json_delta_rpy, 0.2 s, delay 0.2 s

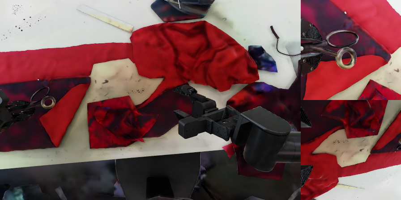R 327 -39 185, 35 53 -77, 90 4 43, 73. L 302 535 76, 24 -34 -91, -75 -66 5, 24. Camera 261 57 1010, 8 0 -100, 0 -100 0

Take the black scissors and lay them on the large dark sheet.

{"right": {"grip": 0.71}, "left": {"position": {"x": 0.2, "y": 1.1, "z": -11.8}, "grip": 0.00}}
